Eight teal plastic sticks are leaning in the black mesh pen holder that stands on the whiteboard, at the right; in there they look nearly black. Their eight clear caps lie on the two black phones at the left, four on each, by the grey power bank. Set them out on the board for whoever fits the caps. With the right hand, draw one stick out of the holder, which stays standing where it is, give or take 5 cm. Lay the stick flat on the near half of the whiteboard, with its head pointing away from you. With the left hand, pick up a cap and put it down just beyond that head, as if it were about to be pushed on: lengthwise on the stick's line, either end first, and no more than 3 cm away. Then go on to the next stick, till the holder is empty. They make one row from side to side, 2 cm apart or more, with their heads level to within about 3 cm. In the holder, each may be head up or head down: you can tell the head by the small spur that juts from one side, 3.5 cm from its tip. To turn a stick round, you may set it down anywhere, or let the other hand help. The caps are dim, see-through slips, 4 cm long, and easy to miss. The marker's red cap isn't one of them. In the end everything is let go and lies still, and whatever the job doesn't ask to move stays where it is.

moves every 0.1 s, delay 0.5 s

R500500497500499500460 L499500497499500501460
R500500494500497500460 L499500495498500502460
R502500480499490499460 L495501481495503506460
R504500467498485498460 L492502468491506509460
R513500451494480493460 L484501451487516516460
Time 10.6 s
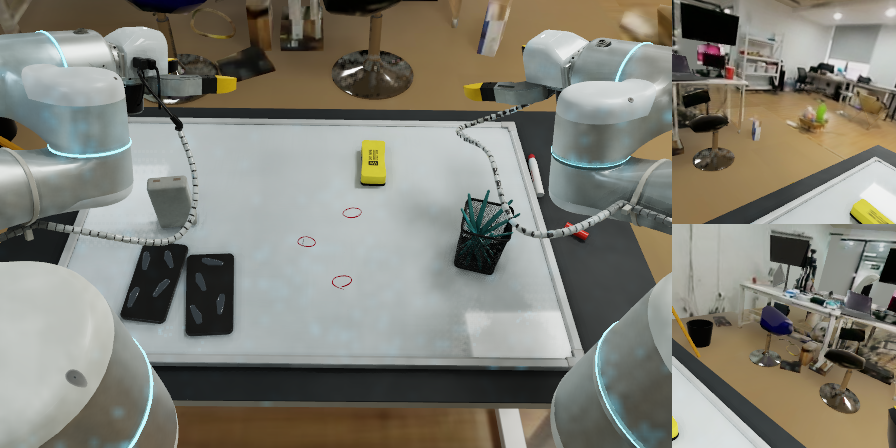C550 R574653480445534576577484562134e652603333 L449650471562534571577489438134e366594325

R513500440490476489460 L480502440485526520460
R517500435488475480460 L469505438488535525464
R516502434486474475473 L466510439491543526478
R514501435488473471489 L465519442495545528491
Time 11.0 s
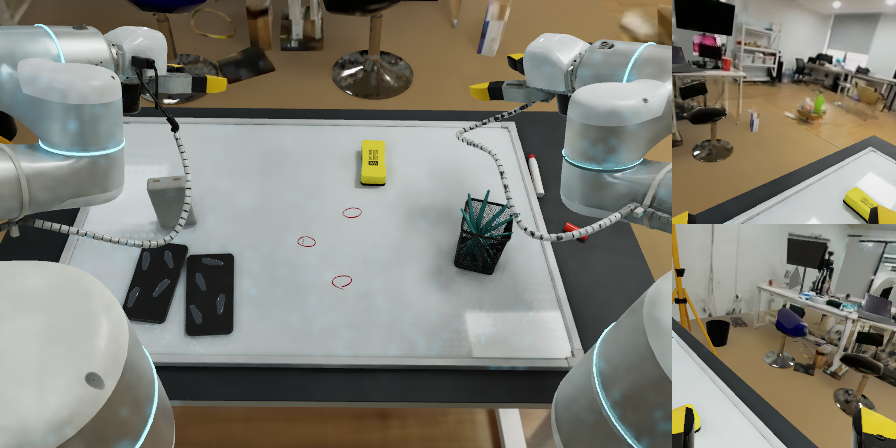C550 R572653475437535569569485571081e654597328 L448650466562541567576490436083e368582324

R512501437491472470500 L467526445499547529500
R509504443495472470500 L477534443503548527500
R505507449498471470500 L482537443506548526500
R500516464502470470500 L490537451510547523500
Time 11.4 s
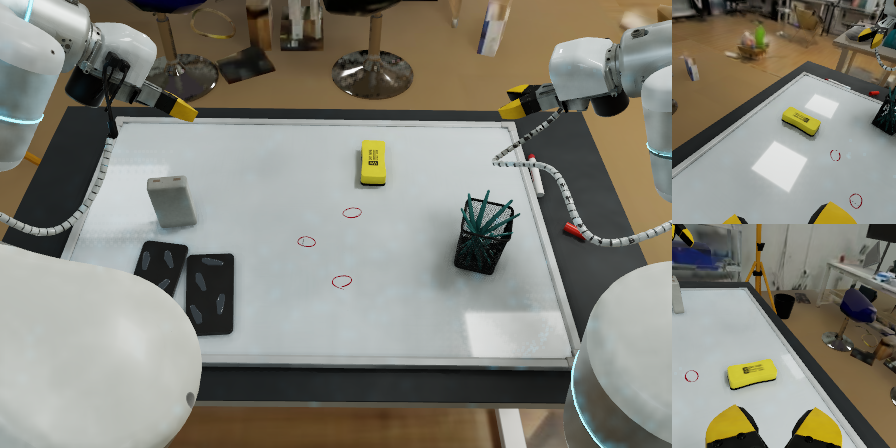C550 R574654450426557536535488593023e652566317 L445653439568569525541493409029e379545319

R498523478504469470500 L495536460513546521500
R494529488505472475500 L500531473512537515500
R493530494506475479500 L504527480510530510500
R494523494504483486500 L502518490506518505500
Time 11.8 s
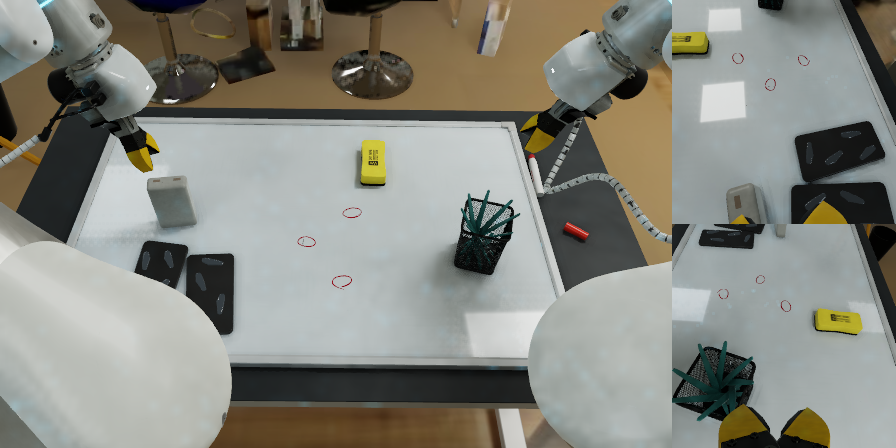C550 R579655427446584505497492600017e636536316 L433662419542590491482499402023e392528322

R495516494502490492500e495502513 L502512491502508502500
R498508497501496497500e506505504 L501504498
R497502500 L502502498
L502501499
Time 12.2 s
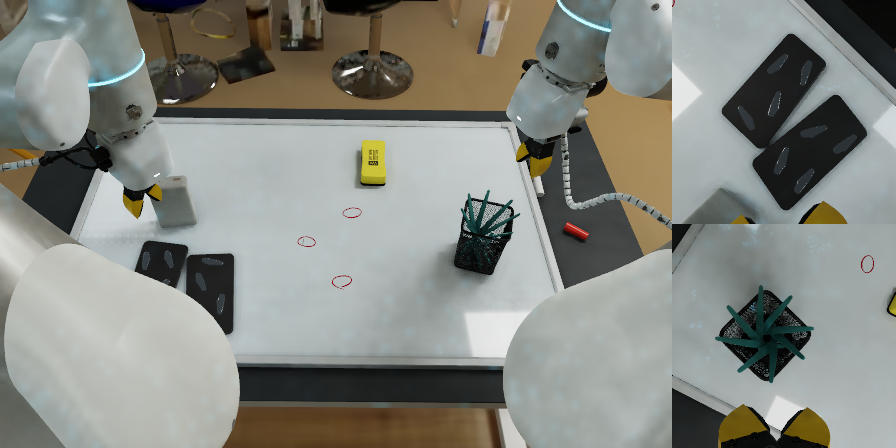C550 R581663419489599498450496587017e617521323 L428676406503600497423500436023e399522321

hold
hold
hold
hold
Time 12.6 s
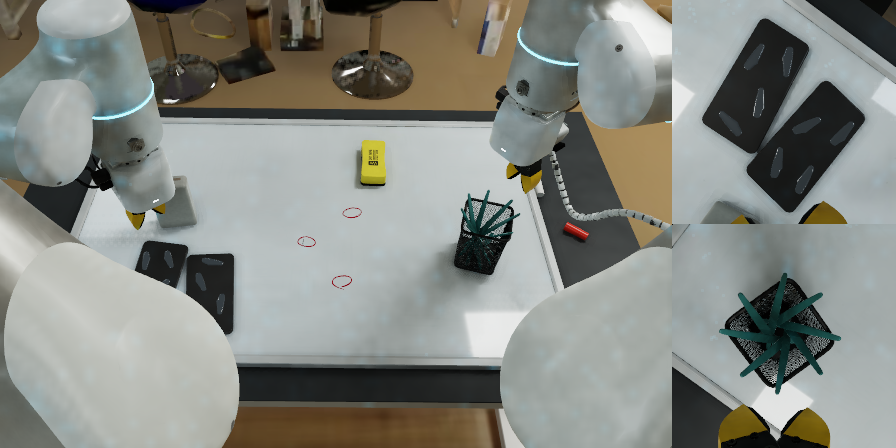C550 R580669417500600500439500580017e613520328 L429680404500600501416500446023e399523322

hold
R498500501500497500500 L499500498500503500500
R496500502500494500500 L498500495500505500500
R488501506500484500500 L491500485500515499500
R481502509500475500500e515514505 L485500476500524500500
R478507511500473500500e517517511 L478500467500529500500
R477511513501474501500 L477499462500535500500
R485517508500484501500 L478507467500527499500
R492520503499494500500 L481514475500518499500
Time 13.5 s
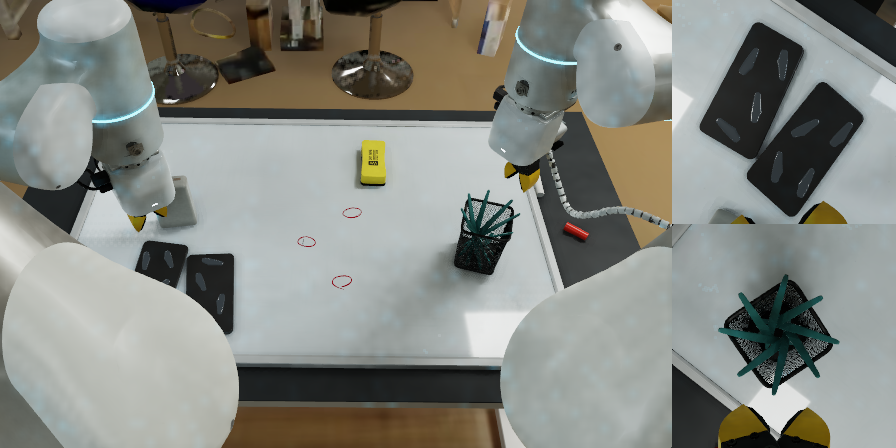C550 R578669418500600500433500574017e614521328 L429680403500600500411500455023e397523320

R499516500 L489524486500509499500
R500512499 L492529495500502500500
R501506500 L495526498
R501503500 L498520499
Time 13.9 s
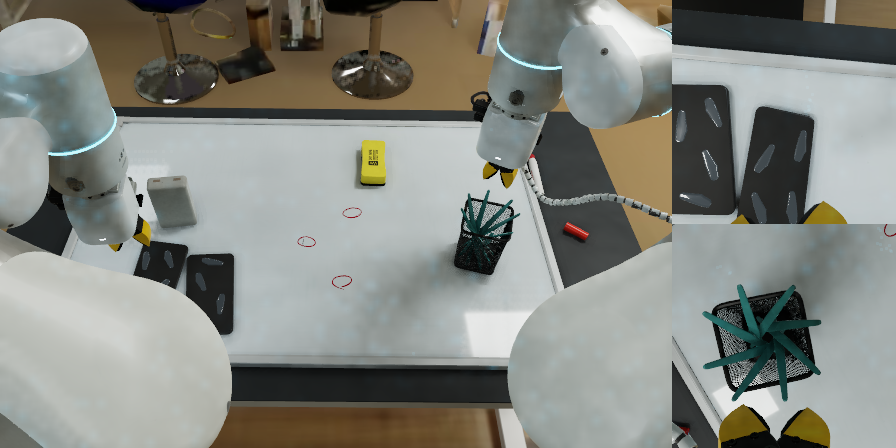C550 R571672421500600501411500546017e619526332 L423682390500600500400500503023e389526306

L498511500
L498505499
L497501500
L497500501
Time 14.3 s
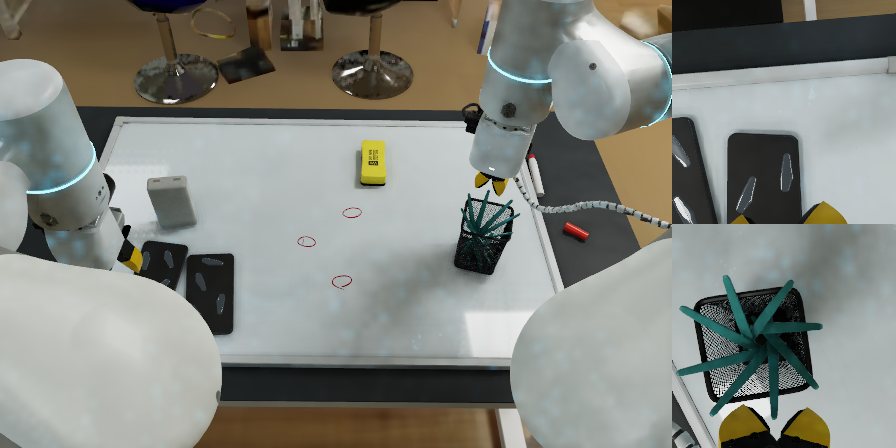C550 R570677422500600500410500543017e619529336 L420689385501600501401500515023e383532302

L498500501
L498500501
hold
hold
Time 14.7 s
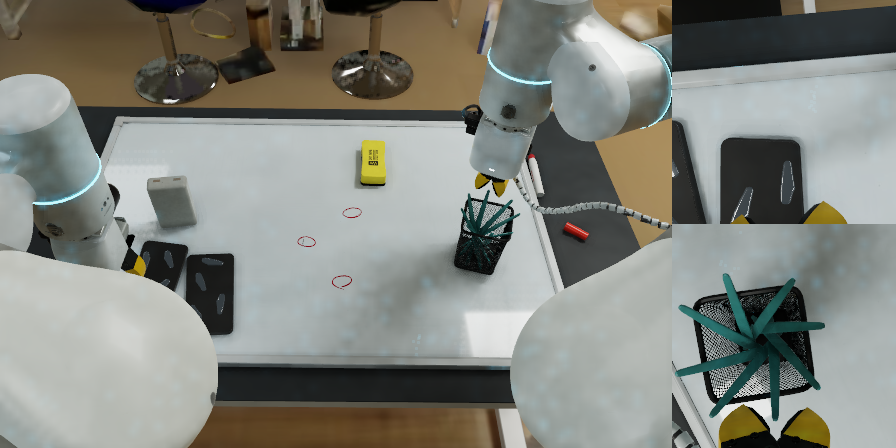C550 R570678422500600500410500543017e619530337 L420694385500600500401500516023e381535306

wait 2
R500500500500500501483
R500500500500500501483
R500499500500500500494
R500499500501500500495
R500496501501500500495
R501494501
R503485506
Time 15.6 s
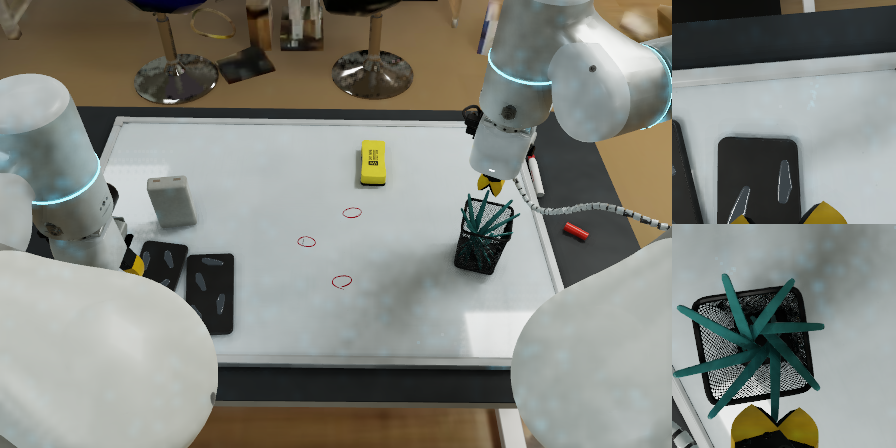C550 R570678422500600500410500543006e620530337 L419694385500600500401500516023e381535306

R504478510
R506466518
R508459522
R508451526
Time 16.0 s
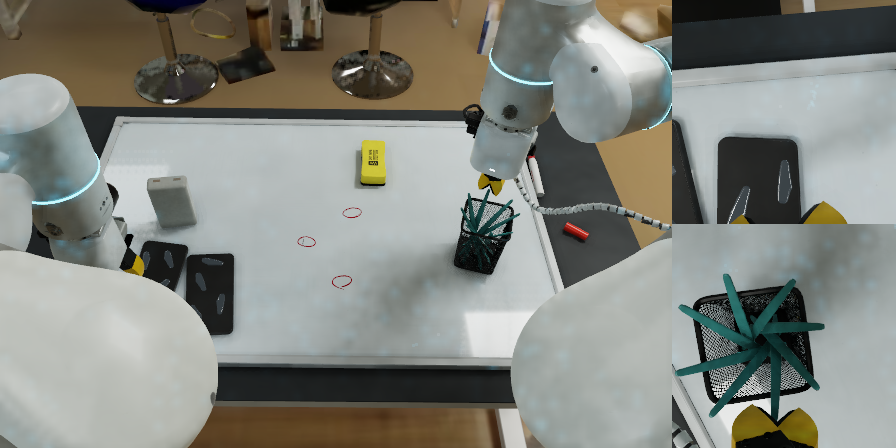C550 R570677422500600500410500543006e620529336 L419694385500600500401500516023e381535306

R508448526
R506451522
R505456517
R503469510
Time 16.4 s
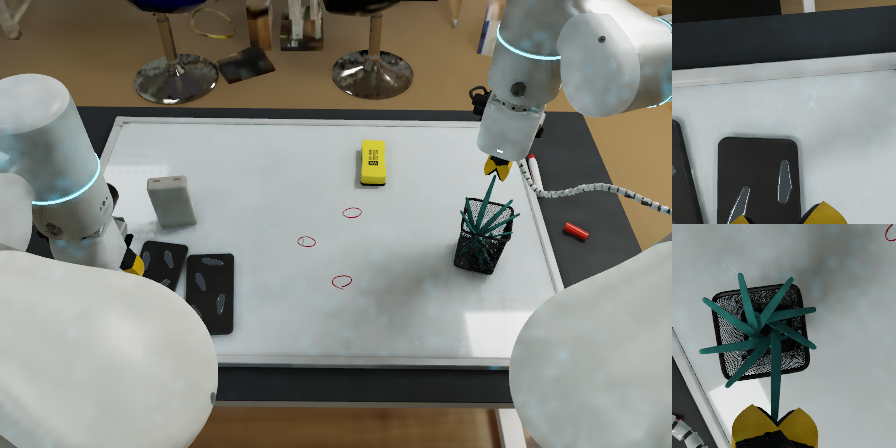C550 R572669425500600499409500542006e620527332 L419694385500600500401500516023e381535306

R501480507
R500491502
R500496501e503502499
R500499500e504503500
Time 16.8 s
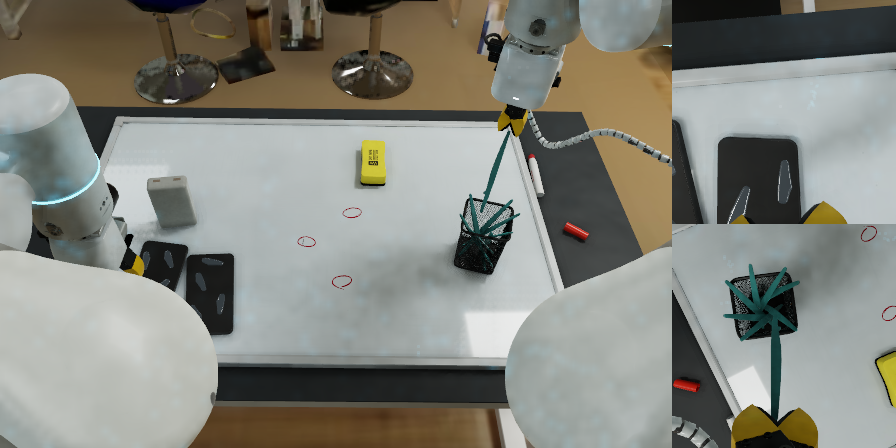C550 R574652432500600499410500543006e618522326 L419694385500600500401500516023e381535306

hold
hold
hold
R497499500500502500495 L499501499
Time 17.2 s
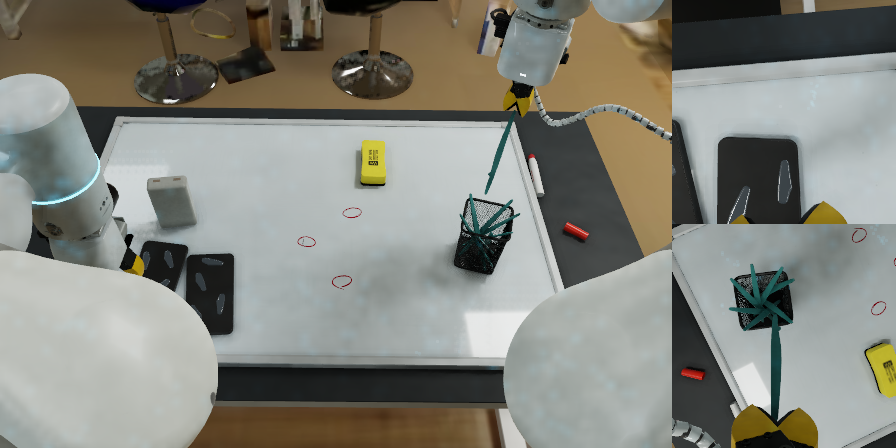C550 R575645434500600500410500543006e617521323 L419694385500600500401500516023e381535306

R495500499500504500495 L498502498
R481500497500512500495 L498508499
R467501494499521500495 L499512500
R448502490499529500495e473491523 L500515499
R437503489499536500495e470493528 L500516499
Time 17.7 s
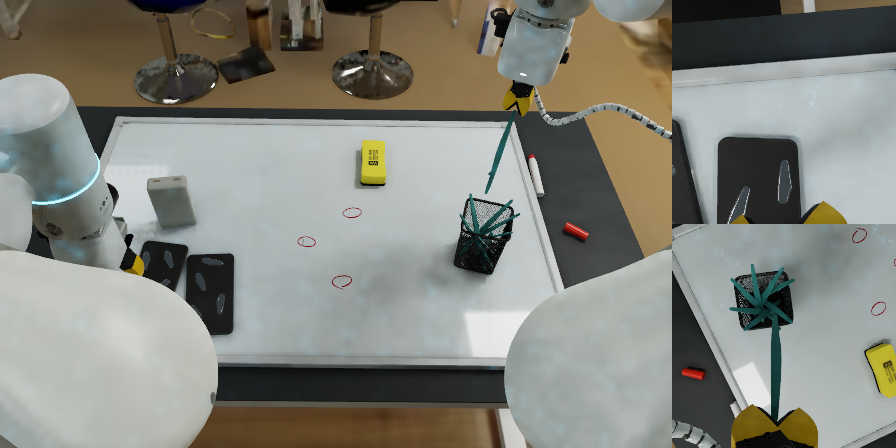C550 R575645434500600501410500543006e618521323 L419694385500600500401500516023e381535306

R428503488499538500495 L500511500
R428503489500539499495 L500506500
R428504488500539499495e457496530 L500502501
R430504487499538500495e465502529
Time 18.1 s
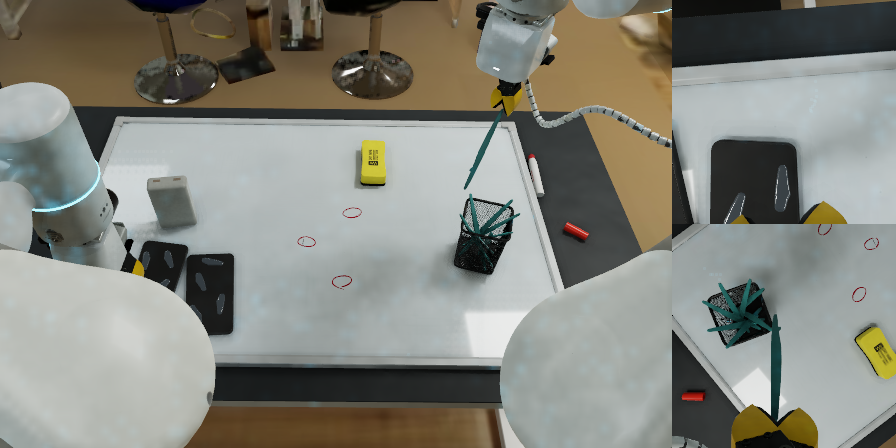C550 R570644433499600501421499561006e613519325 L419697385500600500401500515023e380537307

R428501491500539501495
R429500492501540500495
R429503491500540500495e485519536
R428505492500539501495e492526541
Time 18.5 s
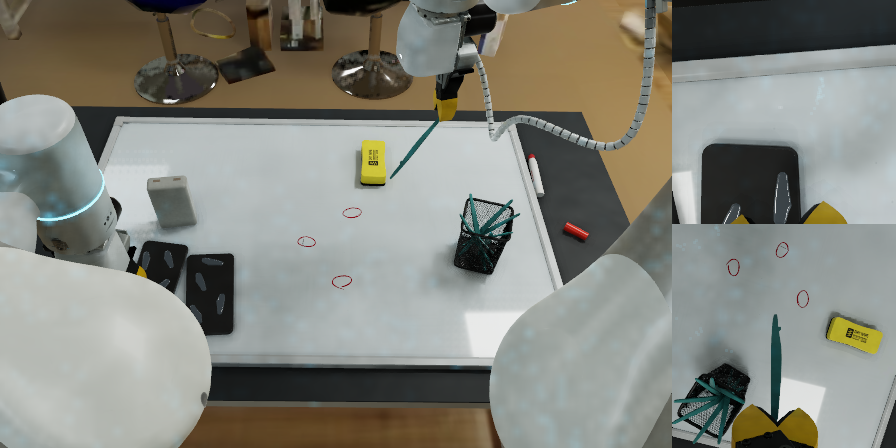C550 R542644428500600501481499598006e594514336 L419701384500600500401500515023e379540310

R426514493500539501495
R426523491499540500495
R431538489492539497495e478552558
R431547488487538497495e476566563
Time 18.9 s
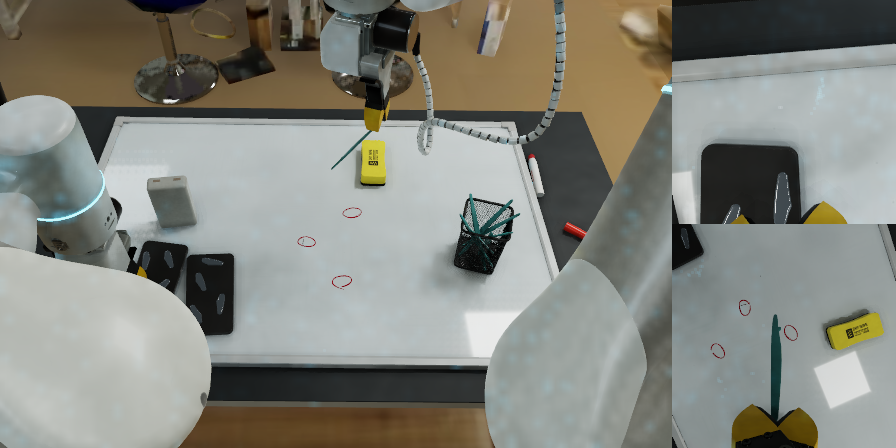C550 R519644424501600500537499593006e581514344 L419701385500600500401500515023e379540311

R440551487487530500495
R452552482489522501495
R476543468493513500495
R489533456497505500495e509522512
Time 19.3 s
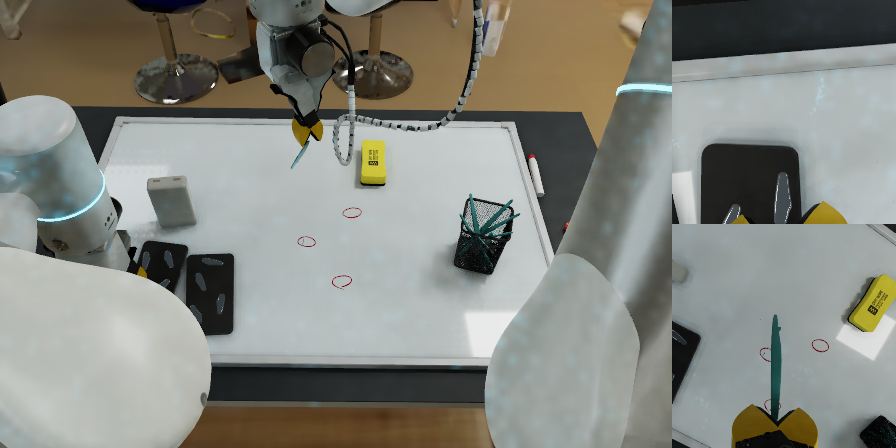C550 R491651419503600498590498544006e575526362 L419701385500600500401500516023e379540311

R499527449e517518508
R498528448
R503536451
R505541455e503523511
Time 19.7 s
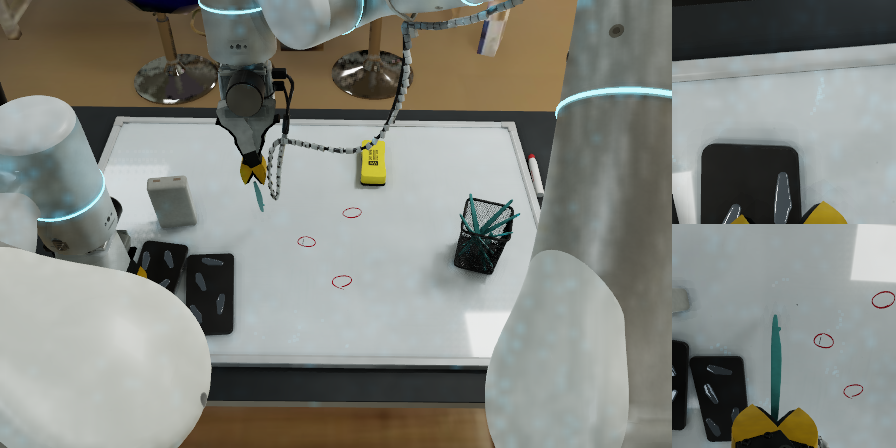C550 R470669413501598482600500504006e568545379 L419701385500600500401500516023e379540311

R506547462498499498494e502531514
R503549467
R504544477
R505537484
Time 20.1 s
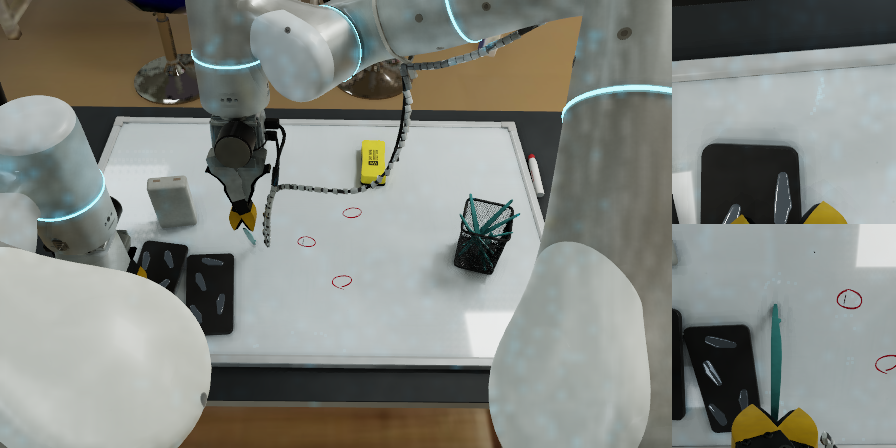C550 R467679397499598482600501500006e571552382 L419701385500600500401500516023e379540311

R503524492e502524508
R502514496e508521506
R500507499
R503506499
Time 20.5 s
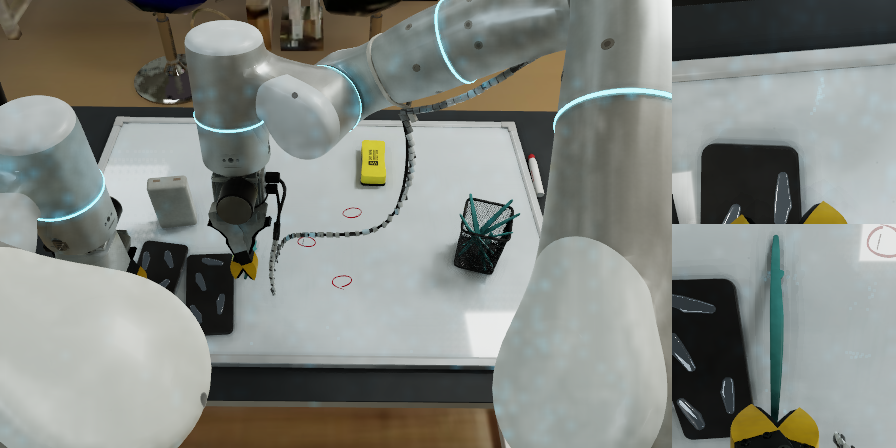C550 R468695385499598481600501501007e571561386 L419701385500600500401500516023e379540311

R502503499
hold
hold
hold
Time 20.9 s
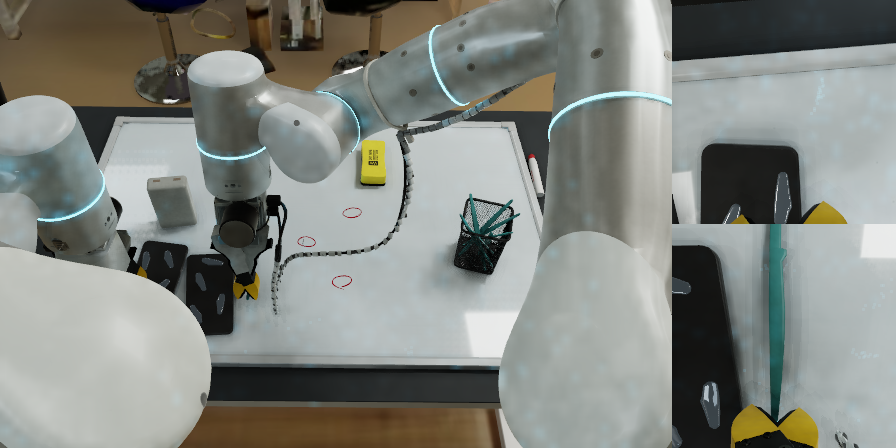C550 R468702382500598480600500501007e570567388 L419701385500600500401500516023e379540311

hold
L500501500
L500502500
L500502500
L500502500
L500502500
L500502500
L500502500
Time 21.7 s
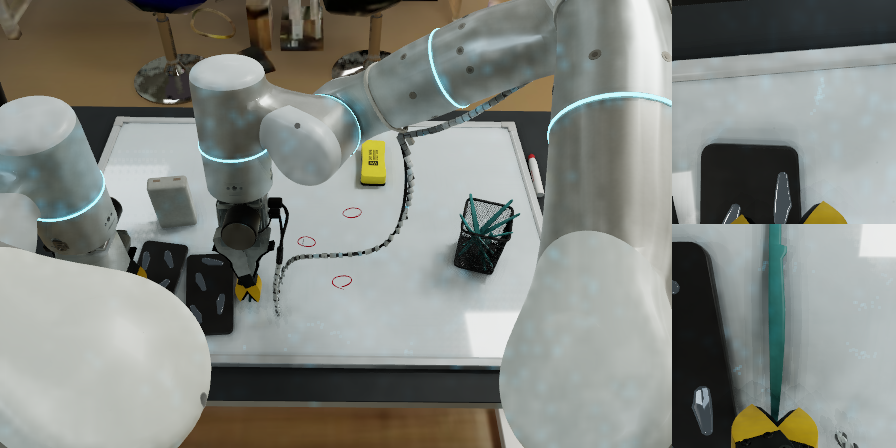C550 R469704382500598480600500501006e570568388 L419701385500600500401500516023e379540311

L500502500
L500502500
L500502500
L500502500
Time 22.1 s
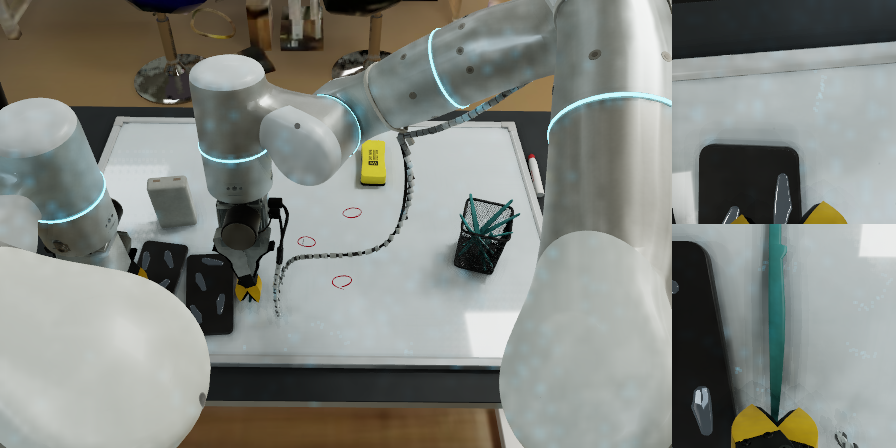C550 R469704382500598480600500501006e570568388 L419702385500600500401500516023e379541311

L500502500
L500502500
L500502500
L500502500
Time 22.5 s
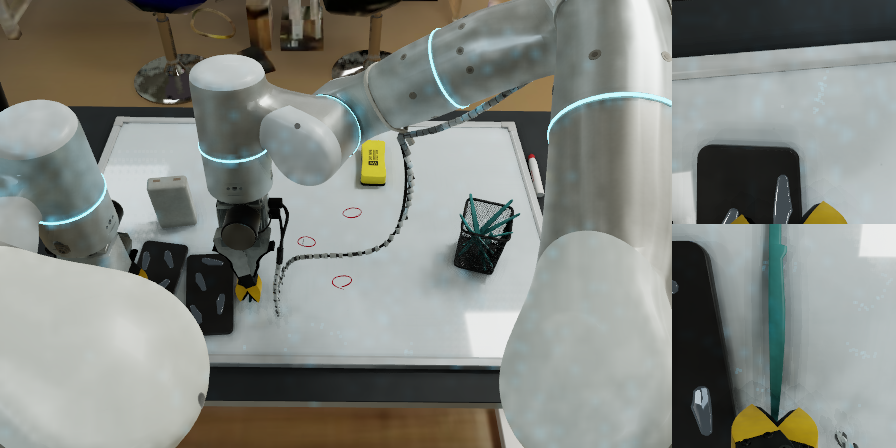C550 R469704382500598480600500501006e570568388 L419703385500600500401500516023e378541312

L500502500
L500502500
L500503499
L500500500
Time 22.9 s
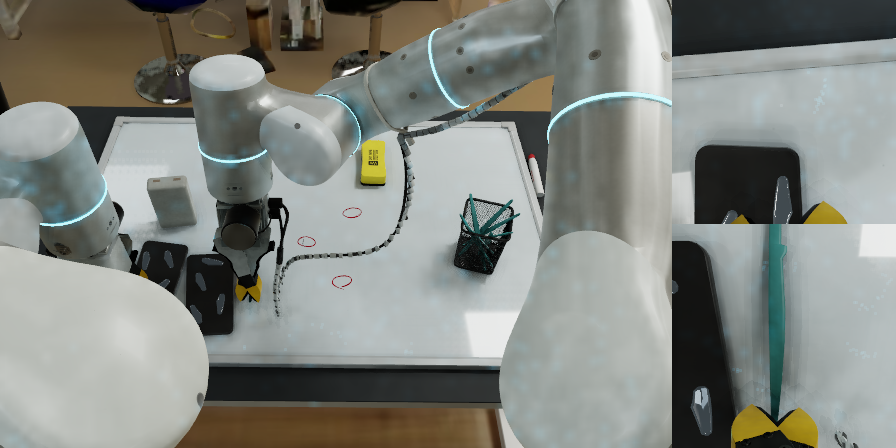C550 R469704382500598480600500501006e570568388 L419704385500600500401500516023e378542312

L500500500
hold
hold
hold
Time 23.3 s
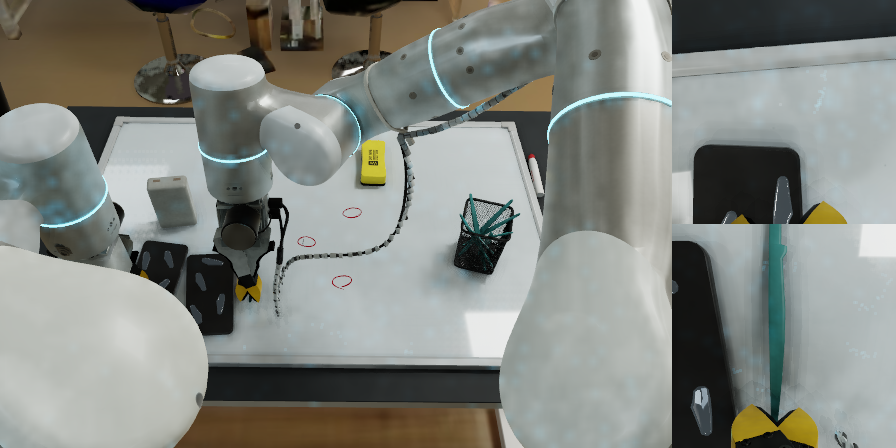C550 R469704382500598480600500501006e570568388 L419704385500600500401500516023e378542313

R500499500500500500514 L500500501500500500477
R500499500500500500511 L500500500500500500477
R500498500501500500508 L500499500500500500489
R500496500502499500500 L501499500500500500494
R504484502507493501500e513494497 L501496500501500500494
R508474504512487501500e520487493 L500493500500500500494
R514459506512475503500 L502486501
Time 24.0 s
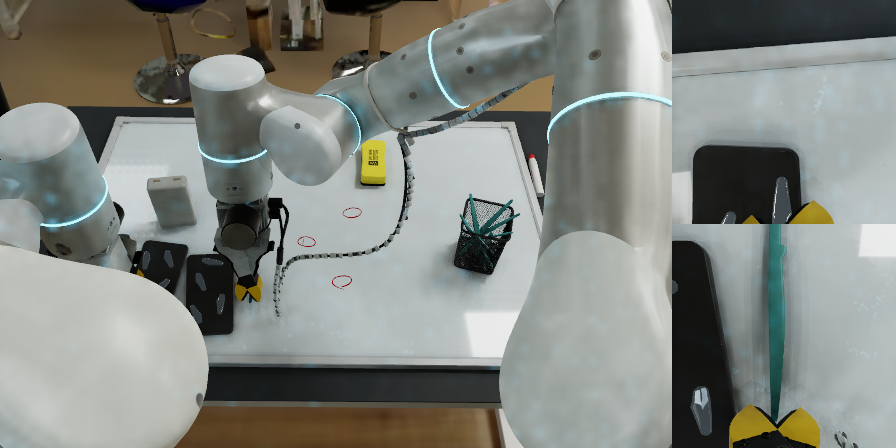C550 R469704382501598480600500501012e571568388 L419704385500600500401500515009e378542313

R522451509511464504500 L504481504
R527446512506459504500 L516485513501498500494
R533446512502455502500 L527492520
R534454514501455501500 L543498530500499499494
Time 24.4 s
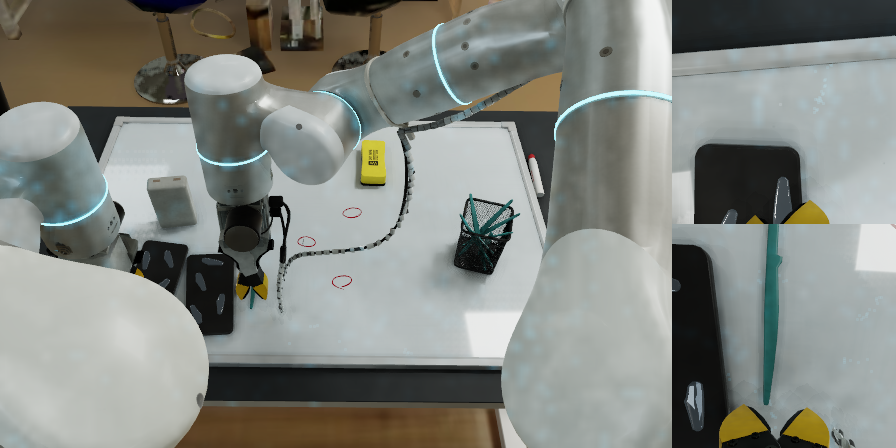C550 R471701383502599487600499508017e574566387 L419703385500600500401500516007e379541313

R534461513501455501500 L552500538500497500494
R536475512500455500500 L557500543501498500494
R537485511500455500500 L560501544500499500494
R539495510500455500500 L559502543500498500494
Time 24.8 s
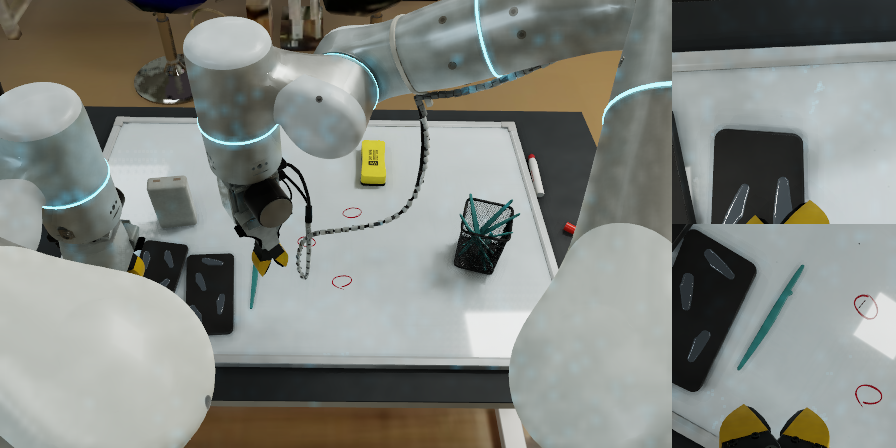C550 R479686385501600499585500553017e584559383 L420698387500600500401500513007e381537312

R539500510500455500500 L560501545501499500494
R541502509500455499500e536496474 L556501541500499500494
R542502509500455499500e537496470 L551501538500499500494
R541501510500455499500 L536503528
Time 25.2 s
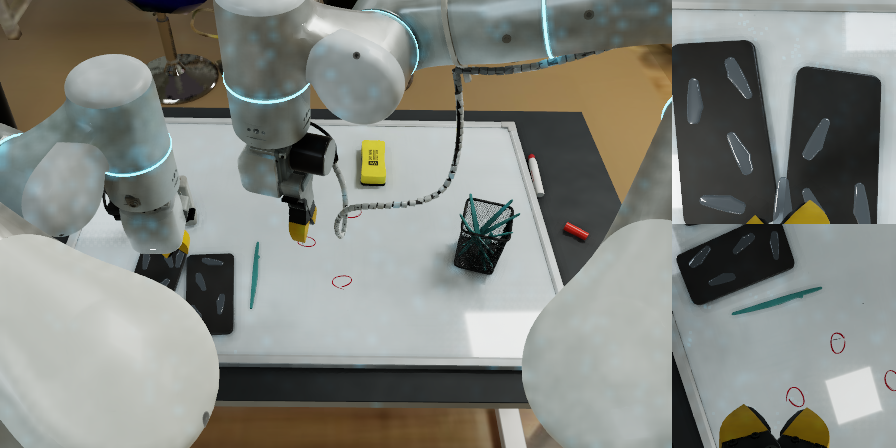C550 R494670392500600500520500598017e600554374 L440697402500600500400500505007e389539331

R541501510499456499500 L525506518501500500494
R542501510499456500500 L510505507
R542501511500456500500 L504503503
R544501511500457500500e536504456
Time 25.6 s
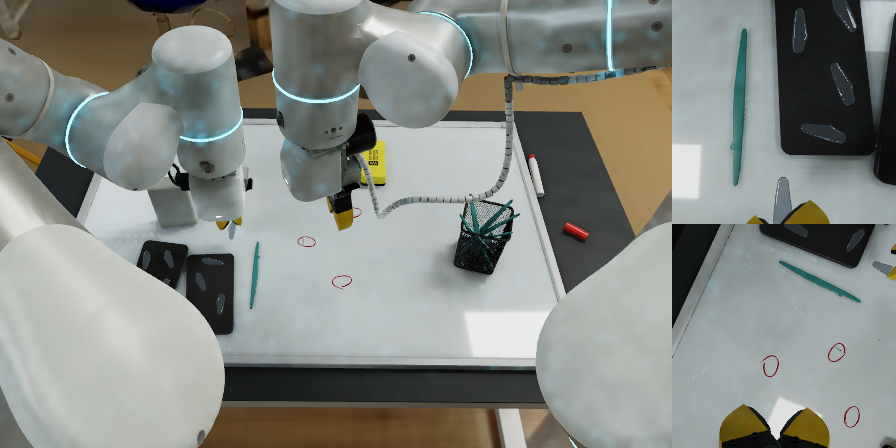C550 R506669397500600501458499591017e613554367 L458698416500600500400500500007e398542348

R543500511500457500500e532504457
R544500512500458499500
R543500513500457500500
R542500515500457500500
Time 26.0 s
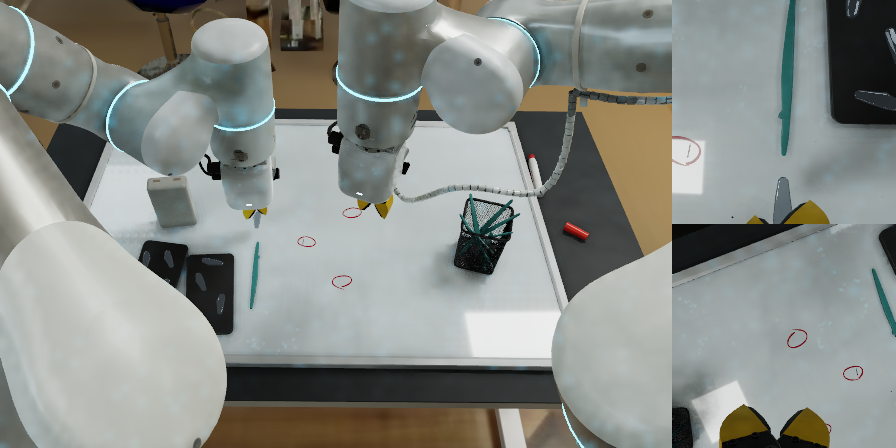C550 R519669401500600500408500538017e628556355 L468699424500600500400500499007e405545357

R543500517500458500500
R537499515500465500500
R532499514500472500500e507502484
R521499510500482500500e503498491
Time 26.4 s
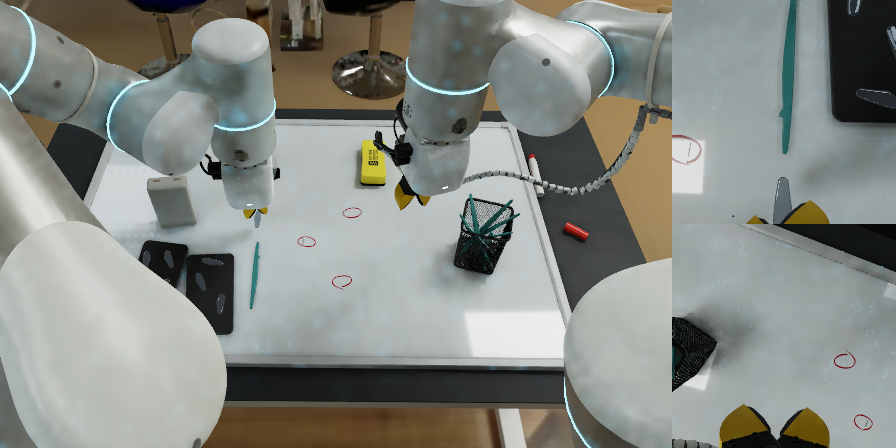C550 R534669405500600500405500469017e641559339 L469699424500600501400500499007e405545357

R513500507500492500500
R505500503500497500500
R502500501
hold
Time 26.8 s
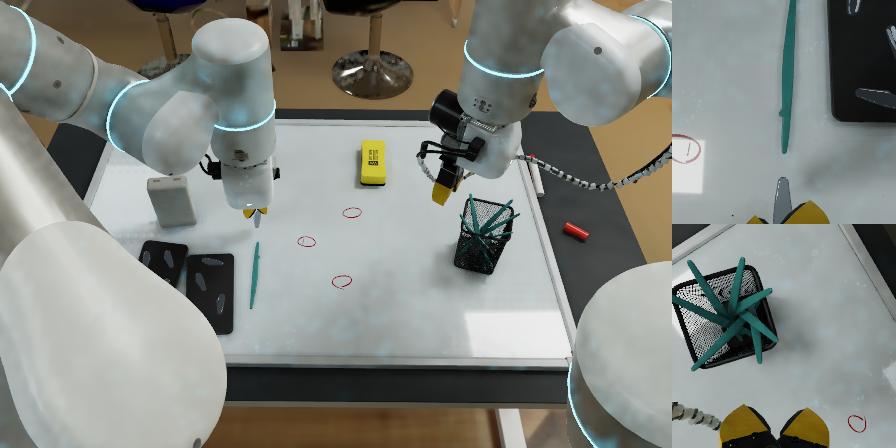C550 R549669410500600500449500414017e649565328 L468699424500600501400500499007e405545357

hold
R503501498500498500500 L500501498
R504502496500496500500 L500502497
R505508491500493500500 L501507496
